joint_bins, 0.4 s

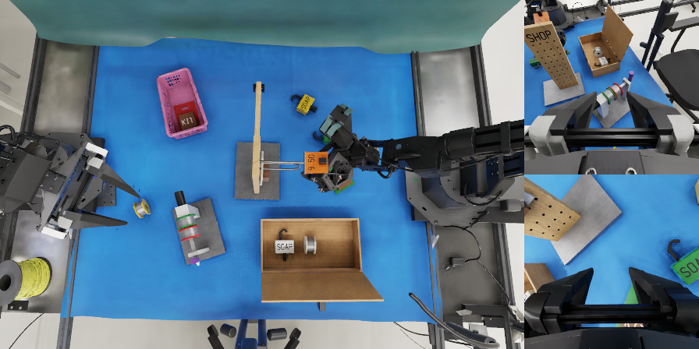R joints -4 -5 60 9 -5 29, 34 -135 46, 9 61 -79, 75 -56 -34, 50. L joints -19 -57 62 -4 16 3, -94 213 248, -31 -84 -44, -94 35 1, 43. Camera -132 -15 771, 19 0 -98, 2 -100 1

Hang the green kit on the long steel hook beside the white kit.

122 127 103 111 201 161 198 128 128 128 128 128 128 167
